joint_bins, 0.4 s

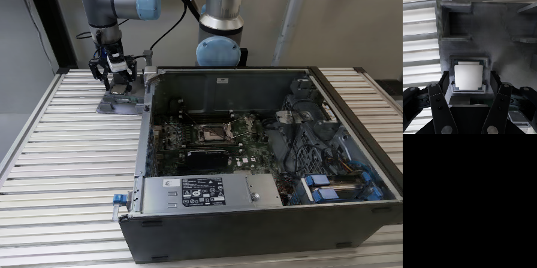R joints -9 -91 146 -145 -90 -93, 331 83 22, 0 0 -100, -99 11 0, 66. Camera 142 799 507, -9 -71 -70, -100 9 4

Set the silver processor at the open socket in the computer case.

128 128 128 128 128 128 75
